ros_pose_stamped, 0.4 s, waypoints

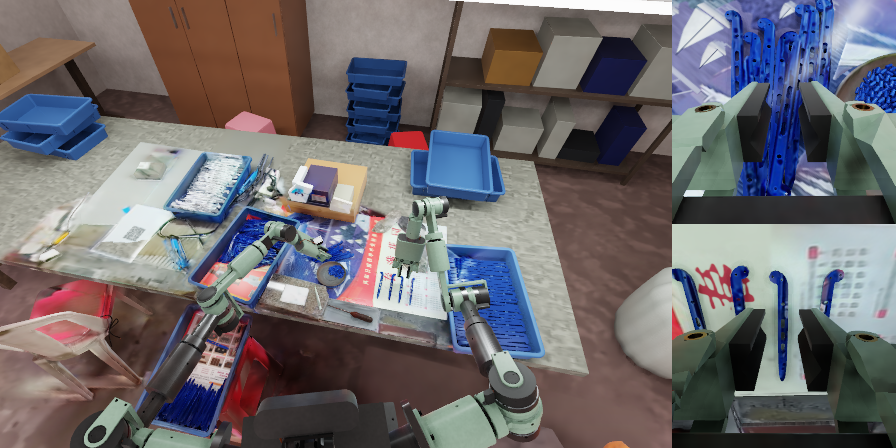R 560 -343 62, -10 4 -99, -33 -94 0, 21. L 709 -49 35, 22 -54 -81, -94 -33 -4, 19. Camera -127 -47 1181, 65 -4 -76, -9 -100 -3
right_pose: {position: {x: 0.5601, y: -0.3429, z: 0.0616}, orientation: {x: -0.984, y: 0.169, z: 0.053, w: 0.009}}
right_gripper: {position: 0.0213}
left_pose: {position: {x: 0.7091, y: -0.0490, z: 0.0349}, orientation: {x: 0.774, y: -0.554, z: 0.261, w: 0.163}}
left_gripper: {position: 0.0188}

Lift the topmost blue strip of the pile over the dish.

right_pose: {position: {x: 0.5583, y: -0.3407, z: 0.0593}, orientation: {x: -0.984, y: 0.169, z: 0.055, w: 0.008}}
right_gripper: {position: 0.0220}
left_pose: {position: {x: 0.7073, y: -0.0510, z: 0.0331}, orientation: {x: 0.775, y: -0.553, z: 0.259, w: 0.162}}
left_gripper: {position: 0.0201}
